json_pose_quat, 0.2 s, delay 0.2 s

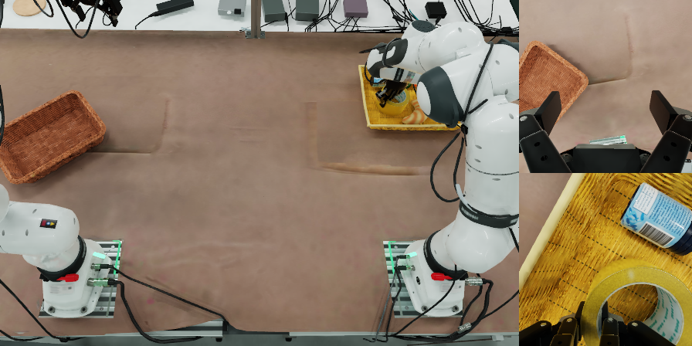R 585 -481 49, 1 0 -100, 49 -87 0, 21. L 554 425 430, 2 1 -100, -20 -98 -1, 88. Camera -254 18 1129, 45 -2 -89, -1 -100 2
{"right": {"position": [0.585, -0.481, 0.049], "rotation": [0.001, -0.968, -0.252, -0.005], "gripper": 0.021}, "left": {"position": [0.554, 0.425, 0.430], "rotation": [0.004, -0.995, 0.103, -0.010], "gripper": 0.088}}

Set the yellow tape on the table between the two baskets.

{"right": {"position": [0.578, -0.466, 0.125], "rotation": [0.002, -0.968, -0.252, 0.001], "gripper": 0.000}}
